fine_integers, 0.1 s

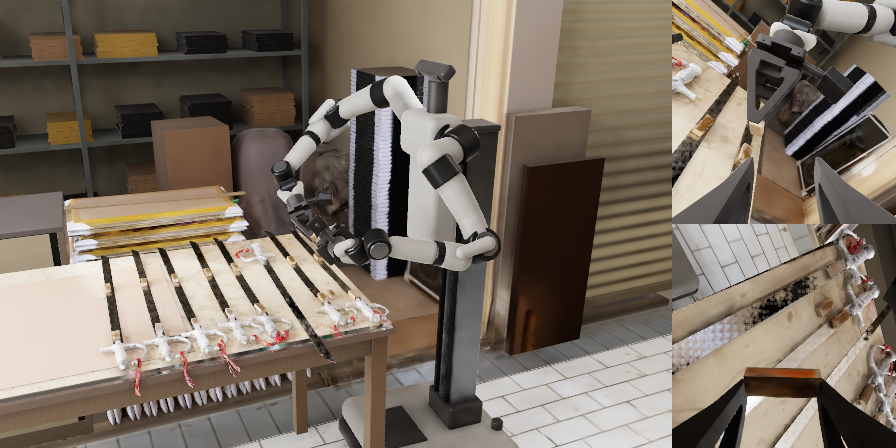R 349 -74 103, -14 75 -65, 38 64 66, 44. L 346 55 153, -2 -100 0, -76 1 64, 38. Camera 934 1689 819, -33 -88 -34, -94 35 0
34873,-7424,10345,-4348,-25826,-11395,4443,34573,5488,15286,14552,-6919,6656,3788

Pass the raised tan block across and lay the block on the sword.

34885,-5532,11581,-5017,-24155,-13286,3387,34569,5481,15265,14560,-6915,6649,3706
